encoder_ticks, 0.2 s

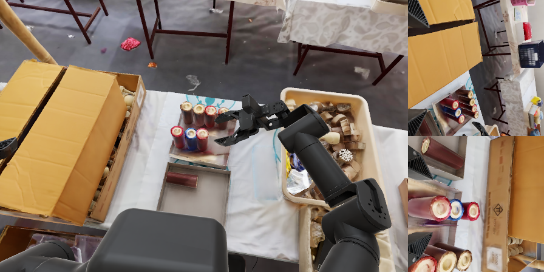R joints -59 -35 64 -71 -31 7 68, 509 -12 150, -14 81 -56, 99 17 0, 78. L joints 64 49 120 -135 84 76 -42, 266 435 446, 75 -32 -58, -39 -92 1, 108. Camera 99 -52 923, 44 9 -89, 20 -98 0
1380,1653,2780,1237,1696,2123,2823,78,2777,2604,3418,508,3004,2908,1567,108

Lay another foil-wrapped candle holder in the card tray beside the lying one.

1381,1655,2779,1238,1696,2123,2824,78,2777,2604,3418,508,3004,2908,1567,108
